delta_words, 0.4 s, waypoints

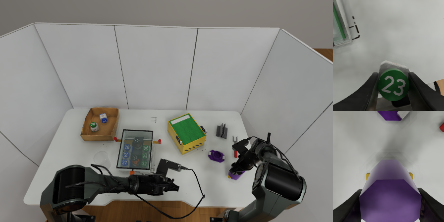R 364 824 346, -5 100 5, 89 2 46, 57. L -7 819 281, 9 93 35, 95 3 -31, 33. Camera 923, 1 76 65, 100 -2 0

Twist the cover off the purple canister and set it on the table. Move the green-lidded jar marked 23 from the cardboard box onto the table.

R right 4 down 26 near 8 tipaway 1 tipright 1 close 41 L right 17 down 45 near 2 cw 1 tipright 1 close 33
